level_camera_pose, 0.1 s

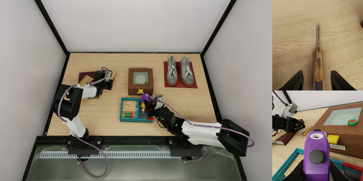R 75 808 394, -54 23 81, 82 33 46, 24. L -188 901 602, 23 67 71, 95 0 -31, 38. Camera 961, 1 86 50, 100 -1 0
R519702348446523581582533546024 L453725401523567571595500469038

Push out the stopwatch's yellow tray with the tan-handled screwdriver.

R517702345435525572575511565000
